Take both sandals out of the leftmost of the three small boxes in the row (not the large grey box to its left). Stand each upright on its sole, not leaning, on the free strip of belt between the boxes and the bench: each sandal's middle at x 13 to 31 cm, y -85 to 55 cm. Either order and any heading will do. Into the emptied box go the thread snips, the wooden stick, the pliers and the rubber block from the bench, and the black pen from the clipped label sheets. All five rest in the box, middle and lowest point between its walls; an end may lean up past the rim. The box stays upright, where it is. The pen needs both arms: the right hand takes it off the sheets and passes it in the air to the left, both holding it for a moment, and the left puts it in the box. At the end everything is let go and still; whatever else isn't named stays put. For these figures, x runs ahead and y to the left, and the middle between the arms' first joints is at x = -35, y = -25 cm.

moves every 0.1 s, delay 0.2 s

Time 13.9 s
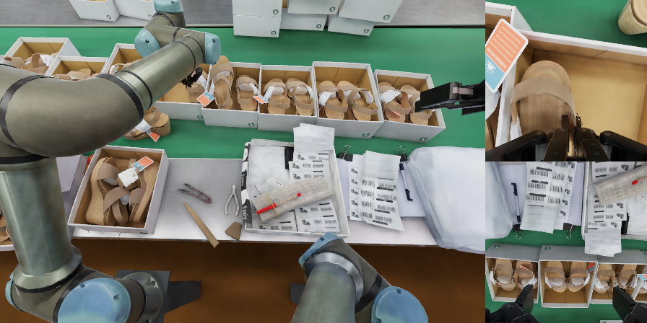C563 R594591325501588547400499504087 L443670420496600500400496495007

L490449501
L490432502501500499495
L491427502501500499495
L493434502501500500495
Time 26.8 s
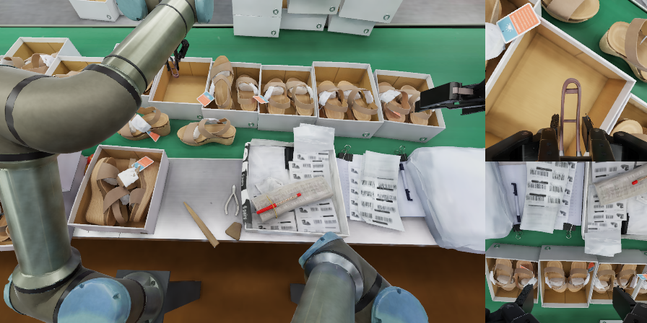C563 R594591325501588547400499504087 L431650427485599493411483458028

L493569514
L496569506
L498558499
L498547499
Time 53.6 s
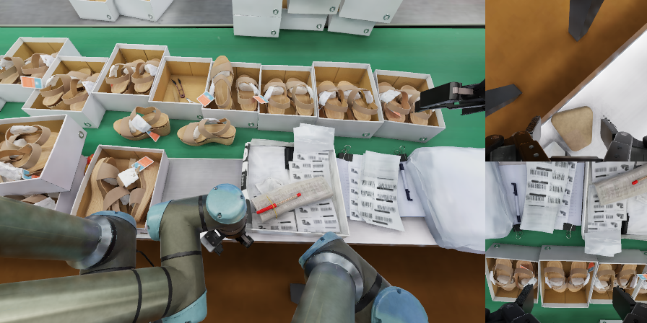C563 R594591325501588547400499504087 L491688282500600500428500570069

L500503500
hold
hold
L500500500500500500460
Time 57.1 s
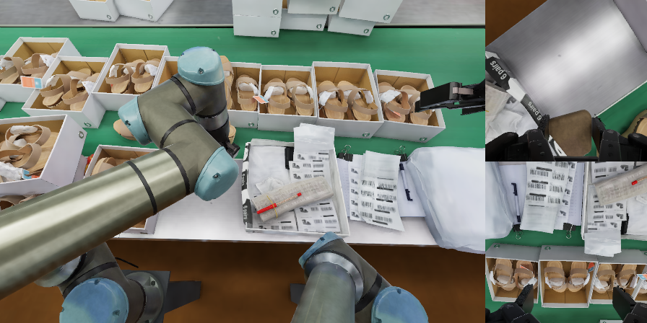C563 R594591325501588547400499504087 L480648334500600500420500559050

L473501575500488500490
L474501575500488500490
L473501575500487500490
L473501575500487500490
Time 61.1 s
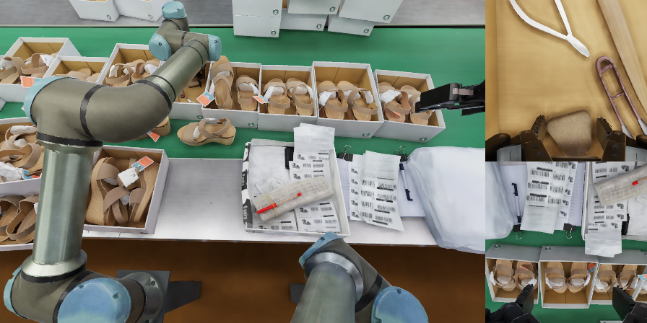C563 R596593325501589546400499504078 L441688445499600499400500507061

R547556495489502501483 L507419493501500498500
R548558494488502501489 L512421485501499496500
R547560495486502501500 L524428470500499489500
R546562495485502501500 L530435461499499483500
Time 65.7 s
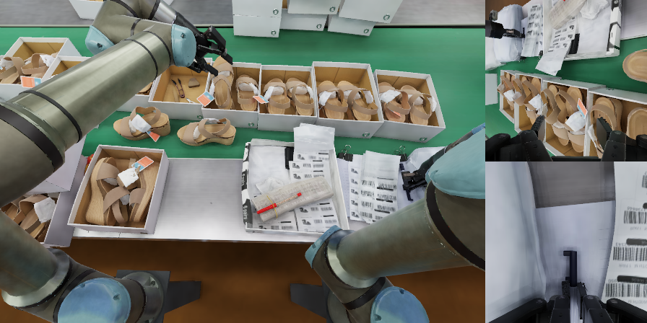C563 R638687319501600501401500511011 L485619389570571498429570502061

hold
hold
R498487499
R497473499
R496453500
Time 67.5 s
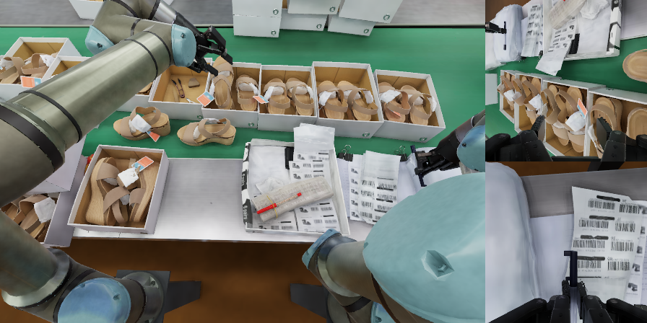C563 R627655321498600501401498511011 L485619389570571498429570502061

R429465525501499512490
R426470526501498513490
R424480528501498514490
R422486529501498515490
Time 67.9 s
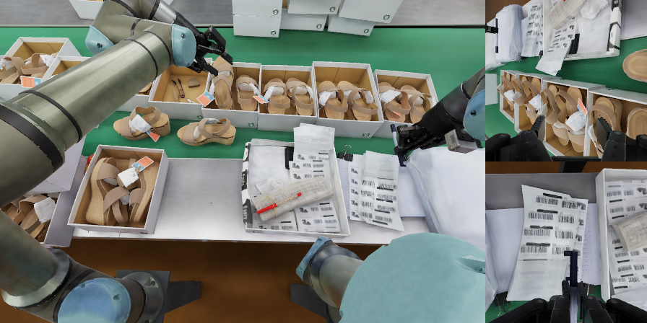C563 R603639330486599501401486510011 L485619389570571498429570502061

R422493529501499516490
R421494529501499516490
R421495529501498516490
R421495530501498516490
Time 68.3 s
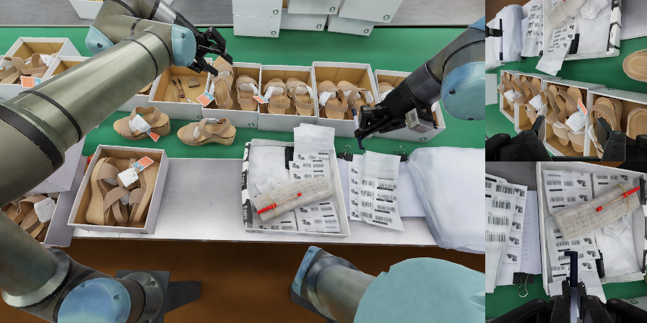C563 R575634340467594502406467507011 L485619389570571498429570502061

R421495529501498516490
R422495529501498515490
R421495529501498514490
R422495530501499514490
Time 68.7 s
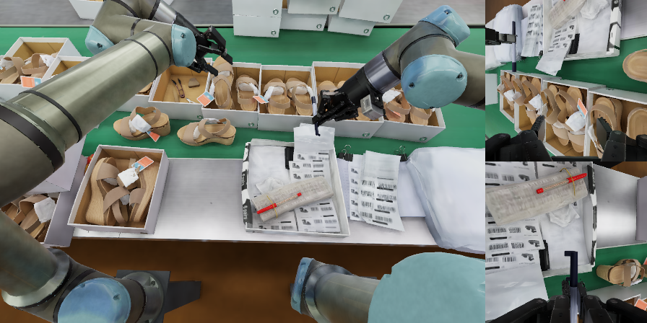C563 R546632350449586502414449505011 L485619389570571498429570502061

R421495529501499512490
R422495529501499511490
R428496526501499509490
R436497524500499507490
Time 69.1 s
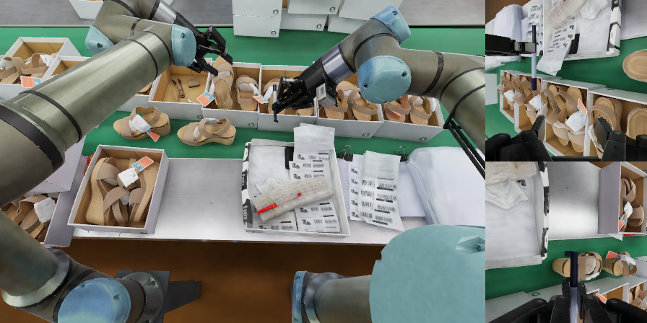C563 R517630361435576503424435502011 L485619389570571498429570502061

R454498517500499504490
R467498512
R486499506
R494500503
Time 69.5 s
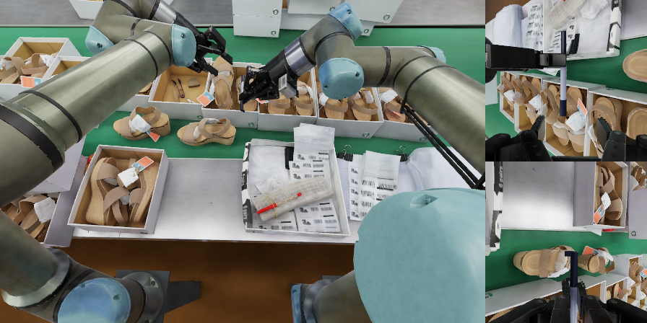C563 R496629368429571502429429501011 L485619389570571498429570502061

hold
hold
hold
L509510499500500500479
L519519499500500500479
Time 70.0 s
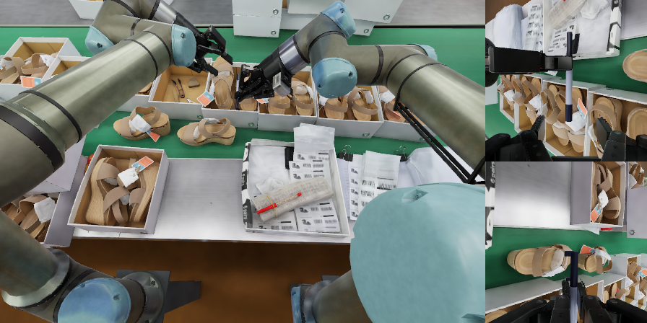C563 R494629369429571502429429501011 L485619389570571498429570502061

L527527498499500500479
L526526499499499500494
L520521499
L513515499
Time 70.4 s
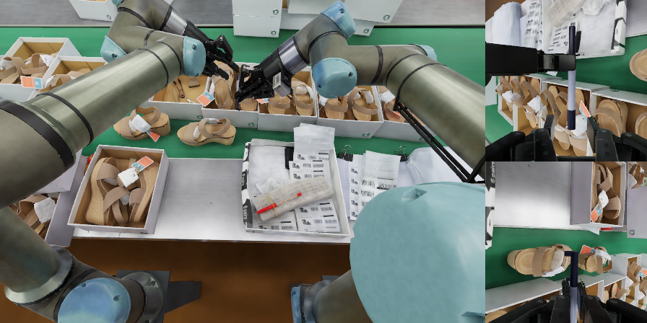C563 R494629369429571502429429501011 L492625388570571498429570502040

L506508499
L502505500
L500503500
L500502500
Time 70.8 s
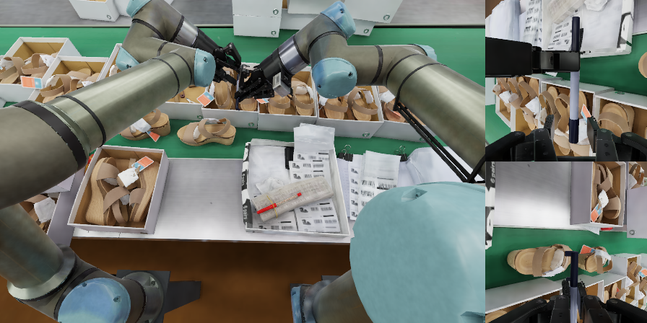C563 R494629369429571502429429501011 L497629388570571499429570501040

hold
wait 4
L500501500500500500460
L500501500500500500460
L500501500500500500461
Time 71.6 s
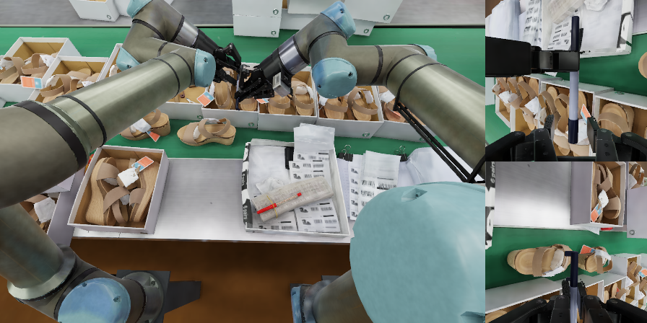C563 R494629369429571502429429501011 L497630388570571499429570501040

L500501500500500500476
L500500500500501500489
L500500500500501500489
L500500500500500500489
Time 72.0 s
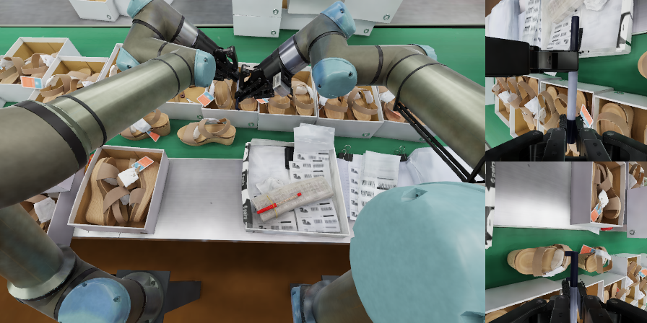C563 R494629369429571502429429501011 L496630388570571499429570501011

hold
hold
hold
hold
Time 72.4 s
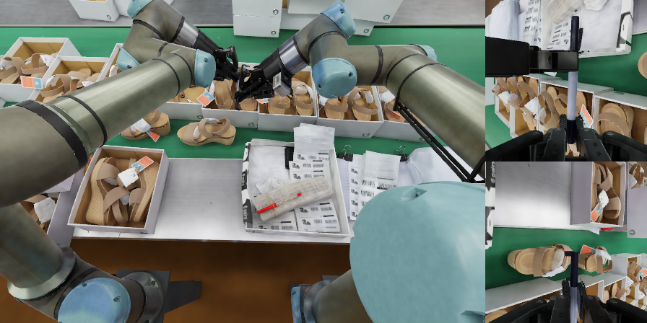C563 R494629370429571502429429501011 L497630388570571499429570501011

hold
R499499500500500500534
R499499500500500500534
R510489499500500500534
R521480499500500500523
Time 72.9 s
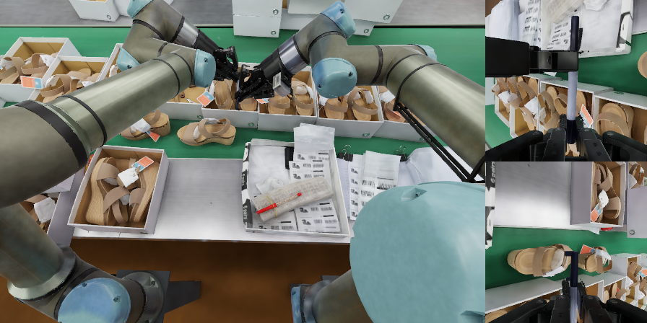C563 R493629370429571502429429501022 L496630388570571499429570501011

R534467499500501500510 L490502508
R537463499 L481504517
R540459499 L463507533500499507490
R540460499 L453510543500499513490
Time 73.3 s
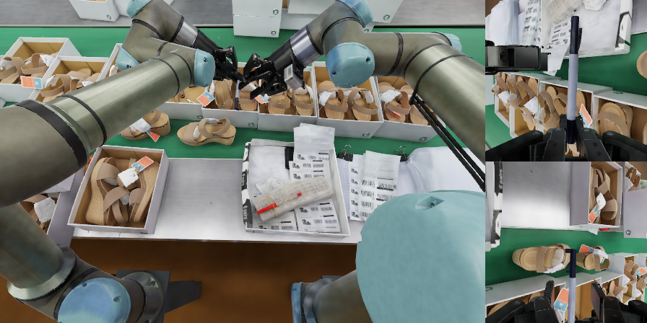C563 R503620369429571502429429502045 L493630390570571499429570501011

R533468499 L443511551500497520490
R525476499 L442513552499497522490
R512489499 L441512552499496525490
R506495500 L440513552499496526490
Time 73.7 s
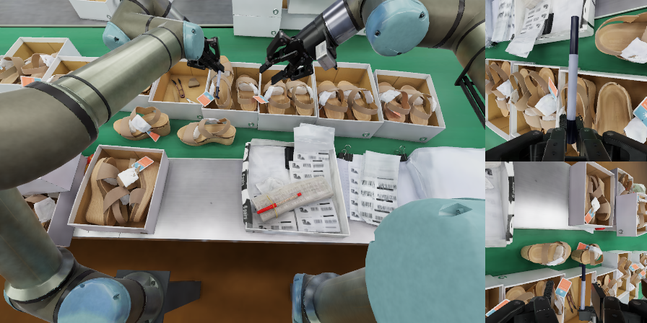C563 R515608369429570502430429502045 L475634407554584500416554498011

L442519550500496525490
L444526549499496524490
L454543540499497520490
L462554533499498517490
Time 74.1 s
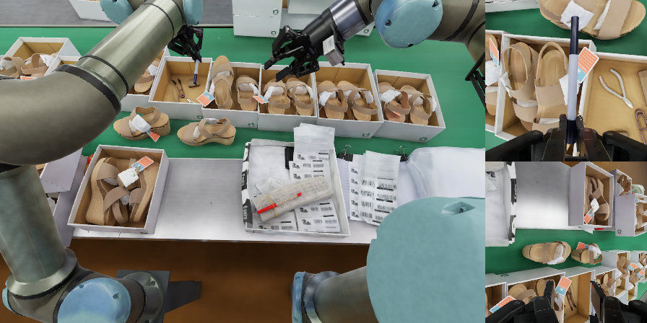C563 R516606369429570502430429502045 L456639423528596501404528494011

L477569519500499509490
L487573512500499504490
L496574502
L499570500
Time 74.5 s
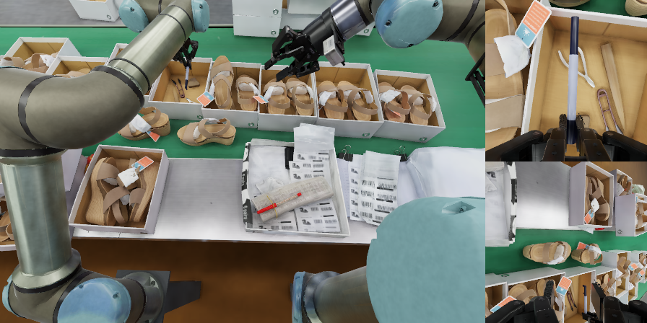C563 R516606369429571502429429502045 L444662434510599501401510492011

L500555499
L501544499
L501527499
L500520499
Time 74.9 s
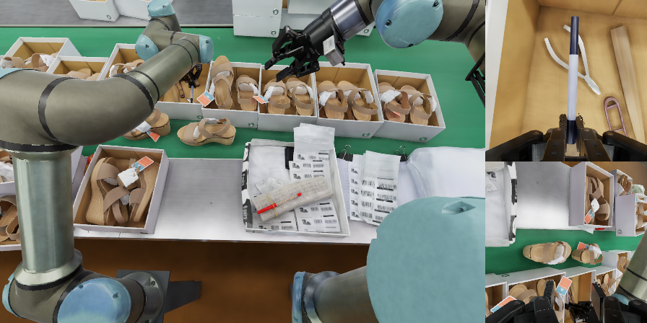C563 R516606369429571502429429502045 L444682434510600501401510491011

L500509500
L500506500
L500502500
L499502500
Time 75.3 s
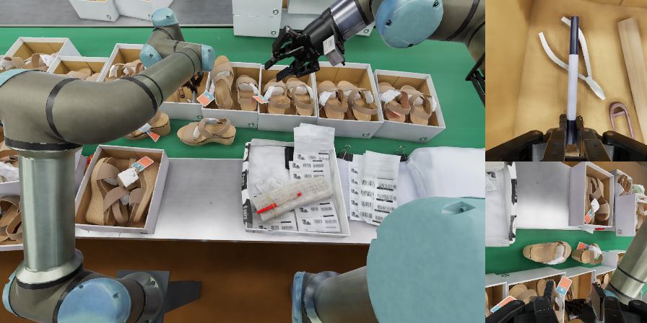C563 R516606369429571502429429502045 L444687434510600501401510491011

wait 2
L500501500500500500514
L500501500500500500513
L500492500500500500513
L500483500500500500505
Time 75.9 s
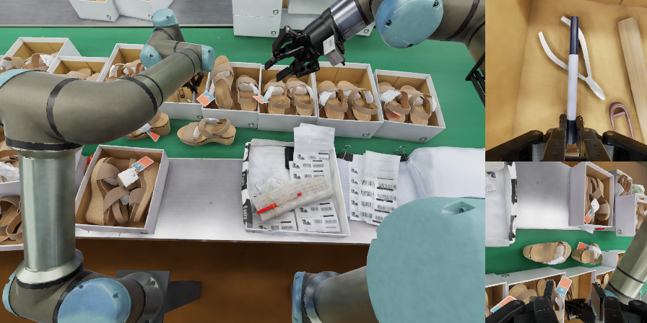C563 R516606369429571502429429502045 L444688434510600501401510491015

L500463500
L500449501
L500436501
L500432501
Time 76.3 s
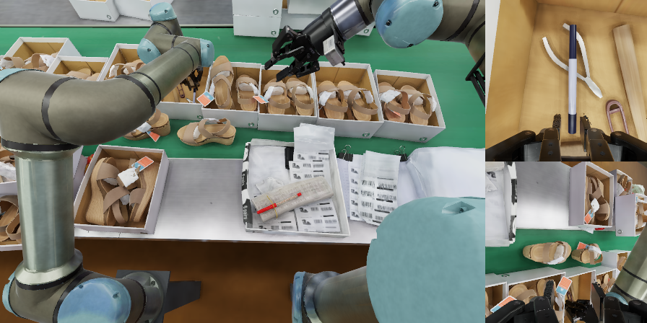C563 R516606369429571502429429502045 L444681433510600500401510491024

L500437501
L500445501
L500461500
L500471500
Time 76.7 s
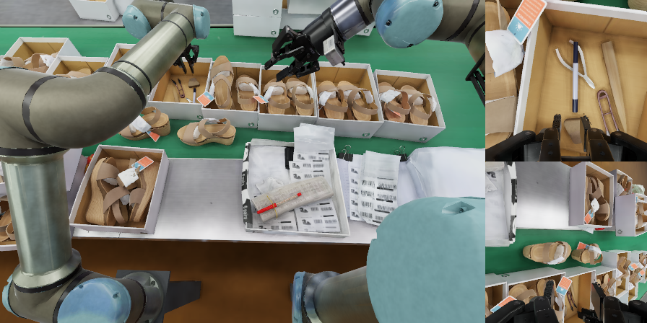C563 R516606369429571502429429502045 L444656434510600500401510491024

L500486500
L500492501
L500497500
L500497500
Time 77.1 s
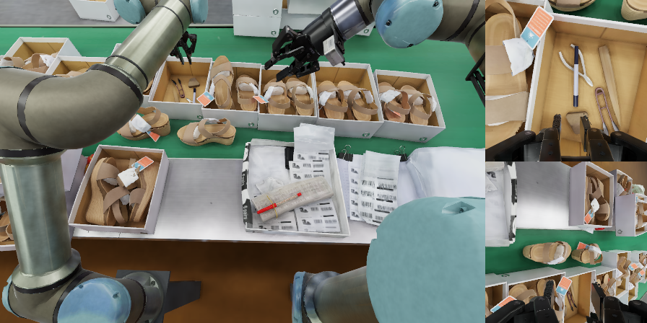C563 R516606369429571502429429502045 L444650434510600500401510491024

hold
hold
hold
hold
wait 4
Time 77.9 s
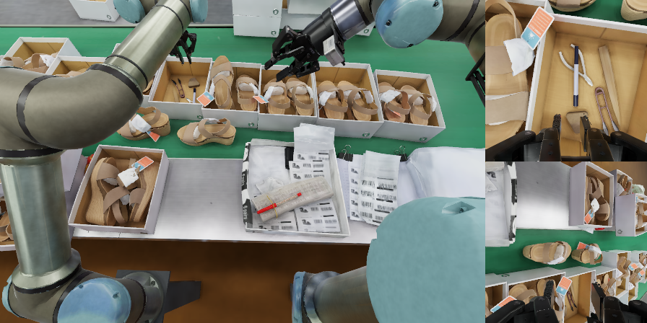C563 R516606369429571502429429502045 L444649434510600501401510491024

hold
hold
hold
hold
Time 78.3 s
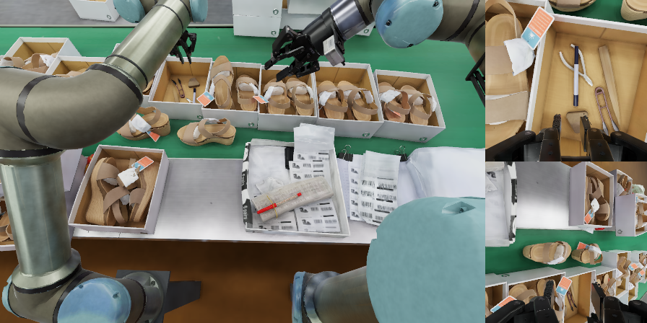C563 R516606369429571502429429502045 L444649434510600501401510491024

hold
hold
hold
hold
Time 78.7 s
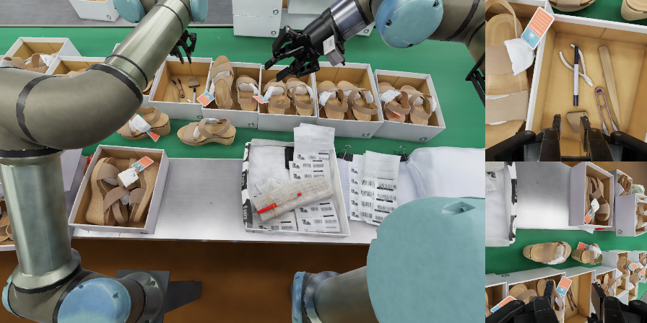C563 R516606369429571502429429502045 L444649434510600501401510491024

hold
hold
hold
hold
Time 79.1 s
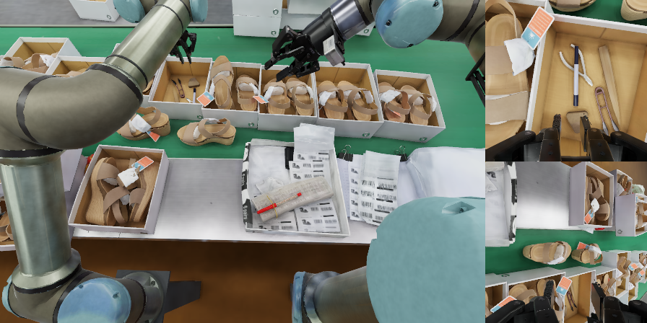C563 R516606369429571502429429502045 L444649434510600501401510491024

done
